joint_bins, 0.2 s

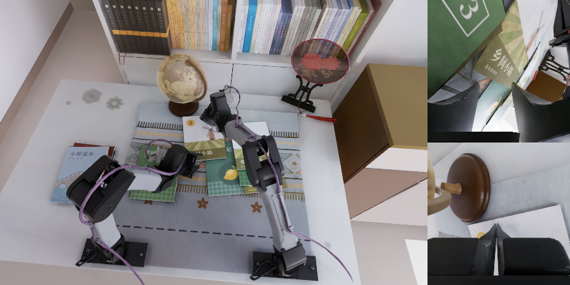R joints 26 148 113 -3 -3 48, 577 42 23, 70 40 -59, -8 -78 -62, 0. L joints -32 103 38 23 -9 -99, 355 43 29, 70 -27 -66, 62 -21 75, 49. Camera -100 -35 966, 50 2 -87, 7 -100 2

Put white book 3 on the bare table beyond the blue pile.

128 128 128 128 128 128 0 128 128 128 127 128 128 147
